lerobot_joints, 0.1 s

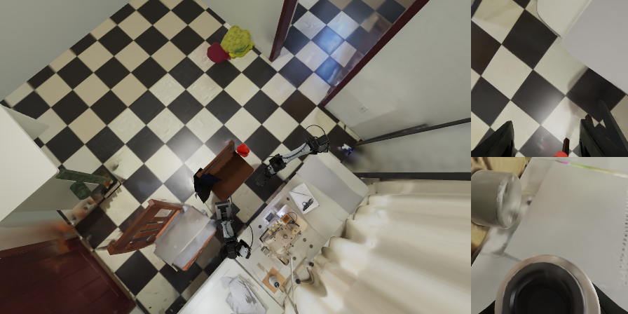R joints -35 70 18 5 -40 -33, 281 -293 76, 80 23 -56, 27 -96 -2, 43. L joints 71 86 90 -73 0 34, 105 543 245, 11 35 -93, 62 -76 -21, 46. Camera 7 -146 1779, -16 16 -97, 71 70 0
{"right_j1.pos": -34.7, "right_j2.pos": 69.7, "right_j3.pos": 18.2, "right_j4.pos": 4.7, "right_j5.pos": -40.3, "right_j6.pos": -33.0, "right_grip.pos": 44, "left_j1.pos": 71.3, "left_j2.pos": 85.8, "left_j3.pos": 89.9, "left_j4.pos": -72.6, "left_j5.pos": -0.4, "left_j6.pos": 34.2, "left_grip.pos": 47}

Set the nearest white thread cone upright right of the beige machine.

{"right_j1.pos": -34.8, "right_j2.pos": 69.4, "right_j3.pos": 18.1, "right_j4.pos": 4.7, "right_j5.pos": -40.3, "right_j6.pos": -32.3, "right_grip.pos": 85, "left_j1.pos": 71.3, "left_j2.pos": 85.8, "left_j3.pos": 89.9, "left_j4.pos": -72.6, "left_j5.pos": -0.4, "left_j6.pos": 34.2, "left_grip.pos": 48}
